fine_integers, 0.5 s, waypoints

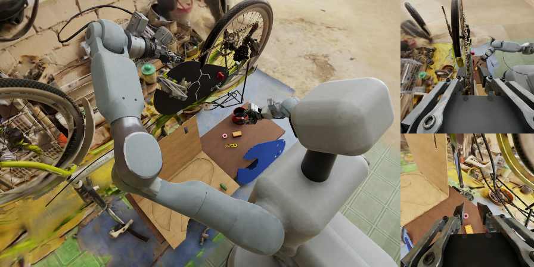R 463 -259 321, 66 53 -53, 68 -72 14, 31. L 569 -7 814, -2 -76 -65, -100 2 0, 26. Camera -18 423 1436, 41 -36 -84, -67 -74 0
46259,-25895,32140,-23286,-10338,-13723,3136,56876,-724,81362,16817,-17206,7765,2641

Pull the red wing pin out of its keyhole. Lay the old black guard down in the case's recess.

45976,-25630,44405,-20814,-5807,-20449,2840,56863,-728,81353,16816,-17201,7771,2598
